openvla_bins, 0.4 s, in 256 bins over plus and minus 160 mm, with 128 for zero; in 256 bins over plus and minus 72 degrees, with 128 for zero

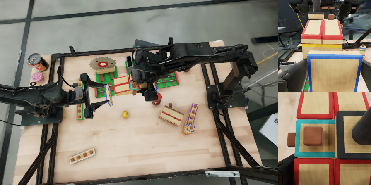R -5 -37 679, -54 28 80, -16 -96 23, 63. L -140 3 676, 98 -15 12, 17 96 -23, 63. Camera 890, -2 -36 -93

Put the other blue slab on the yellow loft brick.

128 128 128 128 128 128 72 132 127 129 128 128 128 73
